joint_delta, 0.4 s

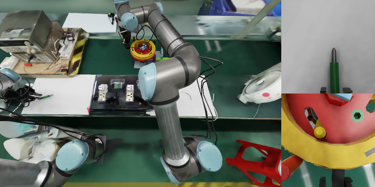R joints 111 -39 43 -94 -90 -54, 725 106 134, -1 1 -100, -96 27 1, 26. L joints 138 -63 102 -118 -110 -61, 339 741 31, 13 -36 -92, -94 -35 0, 25. Camera 76 1 753, 38 0 -93, 1 -100 0

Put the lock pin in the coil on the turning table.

R500500500500500500499 L498506507488500498501
